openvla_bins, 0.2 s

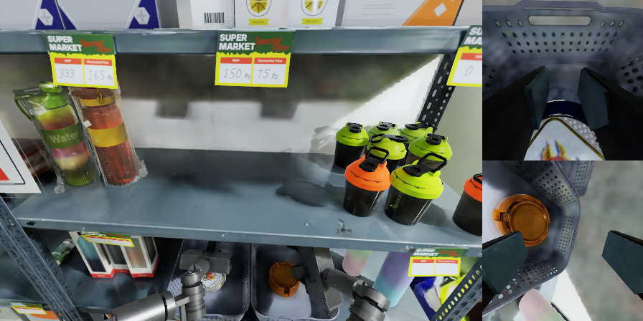R 169 306 699, -29 17 94, -21 -97 10, 82. L -97 342 838, 9 20 98, 99 6 -10, 30. Base. Camera 772, 0 -87 -50

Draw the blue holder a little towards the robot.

128 128 128 128 128 128 255 127 122 124 127 127 128 93 128 128 128
